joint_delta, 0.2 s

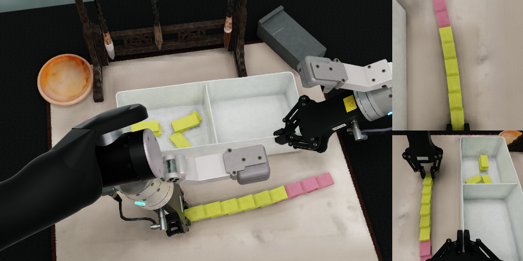R joints 68 40 -93 -54 47 -10 62, 490 -141 69, 0 76 -64, 100 0 0, 2. L joints -76 23 104 -83 -37 47 -37, 401 24 18, 1 -26 -97, -100 -1 0, 19. Camera 161 35 804, 44 -6 -90, -13 -99 0

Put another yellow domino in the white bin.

R500500500500500500500498 L476510492473493521487489
